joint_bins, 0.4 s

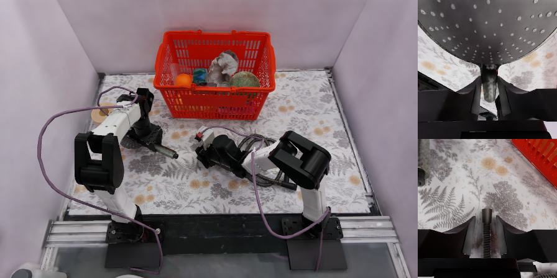R joints 52 113 48 37 1 1, 299 72 27, 56 69 -47, 78 -63 0, 41. L joints -7 100 75 -63 -5 -69, 305 251 88, 4 9 -99, 88 -48 0, 31. Camera -185 28 947, 51 1 -86, -1 -100 -3

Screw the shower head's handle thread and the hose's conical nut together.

128 136 129 134 128 128 116 128 128 128 128 128 128 0
